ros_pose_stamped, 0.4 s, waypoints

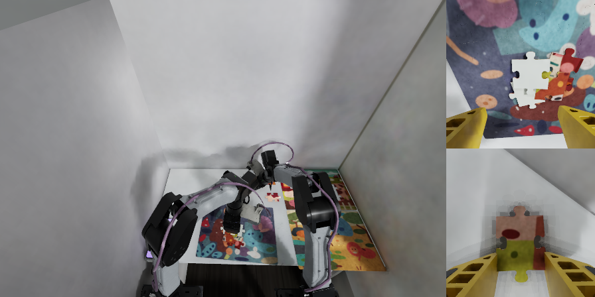R 476 -97 14, 41 31 -86, 64 -77 2, 44. L 251 13 73, 1 -1 -100, -99 17 -1, 72. Camera -97 28 821, 71 4 -71, 3 -100 -3
right_pose: {position: {x: 0.4765, y: -0.0970, z: 0.0142}, orientation: {x: -0.906, y: -0.328, z: -0.255, w: 0.081}}
right_gripper: {position: 0.0436}
left_pose: {position: {x: 0.2512, y: 0.0127, z: 0.0727}, orientation: {x: -0.644, y: 0.765, z: -0.005, w: 0.001}}
left_gripper: {position: 0.0721}

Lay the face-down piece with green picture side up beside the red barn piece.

right_pose: {position: {x: 0.4769, y: -0.0964, z: 0.0136}, orientation: {x: -0.905, y: -0.331, z: -0.255, w: 0.081}}
right_gripper: {position: 0.0388}
left_pose: {position: {x: 0.2512, y: 0.0127, z: 0.0707}, orientation: {x: -0.643, y: 0.766, z: 0.002, w: 0.001}}
left_gripper: {position: 0.0724}
